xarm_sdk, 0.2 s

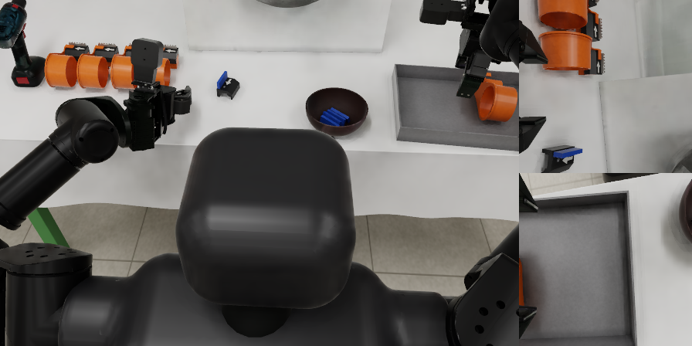R 588 -389 93, 7 8 -99, 98 -20 5, 93. L 611 224 50, 94 -4 -35, -7 -99 -7, 60. Camera -216 -22 685, 68 5 -74, 5 -100 -2
right.set_servo_cartesian([588.0, -389.5, 92.6, 177.2, -5.2, 78.9])
right.set_gripper_position(774)
left.set_servo_cartesian([611.4, 223.7, 49.6, -168.2, -69.1, -15.1])
left.set_gripper_position(500)

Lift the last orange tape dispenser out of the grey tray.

right.set_servo_cartesian([588.7, -419.5, 89.8, 177.9, -0.5, 80.4])
right.set_gripper_position(771)
left.set_servo_cartesian([616.0, 188.5, 52.9, -171.9, -63.2, -14.4])
